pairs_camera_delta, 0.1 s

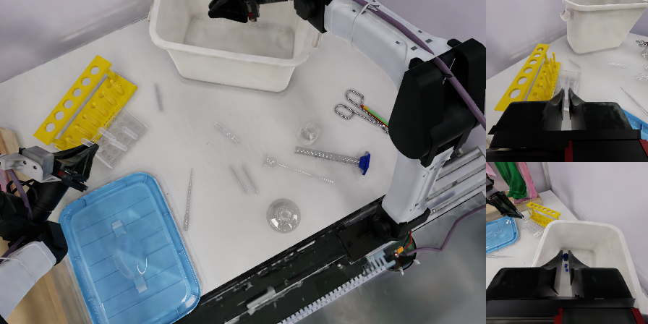R -56 -301 603, -98 2 20, 3 -97 23, 11. L -330 -32 670, 43 -86 28, 90 42 -11, 10. Camera 741, -1 -21 -98

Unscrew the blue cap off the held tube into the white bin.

R: position x=+0 y=+0 z=+0 rotation rx=-0.1 ry=+0.0 rz=+0.1 grip=-11 | L: position x=+1 y=+1 z=+1 rotation rx=-0.4 ry=+0.5 rz=+0.1 grip=-10
